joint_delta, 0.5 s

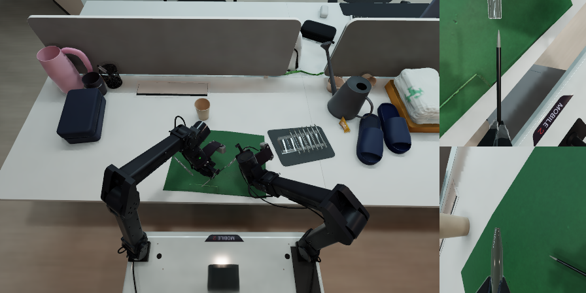R joints 44 88 45 7 29 87, 357 -80 97, 82 14 -56, -45 -45 -77, 8. L joints -34 103 86 -67 27 8, 251 42 118, -23 -43 -87, -62 -63 47, 2. Camera -102 11 958, 49 0 -87, 0 -100 0

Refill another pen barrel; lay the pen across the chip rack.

R513501487541543534492 L498511510507493494498
